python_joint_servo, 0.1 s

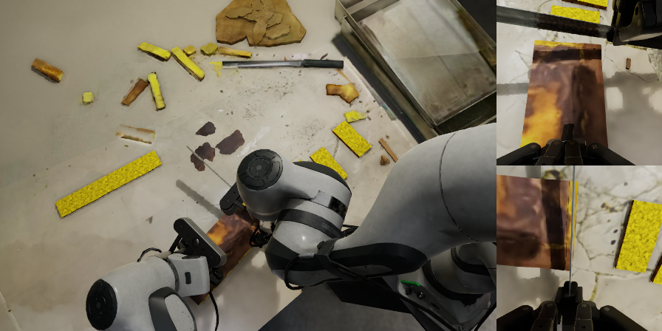R joints 68 0 -31 -153 8 143 17, 287 -71 77, -18 -5 -98, 23 -97 0, 17. L joints 62 29 -77 -163 -8 175 75, 332 75 60, -3 -50 -87, -98 -15 12, 1. Camera 233 58 943, 24 -19 -95, -61 -79 0
right.servo_j([1.190, 0.007, -0.539, -2.667, 0.136, 2.488, 0.300])
right.gripper.move(0.017)
left.servo_j([1.090, 0.508, -1.349, -2.850, -0.138, 3.054, 1.313])
left.gripper.move(0.001)

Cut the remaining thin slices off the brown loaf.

right.servo_j([1.195, 0.034, -0.530, -2.674, 0.196, 2.525, 0.264])
right.gripper.move(0.000)
left.servo_j([1.085, 0.518, -1.337, -2.843, -0.133, 3.055, 1.327])
left.gripper.move(0.000)
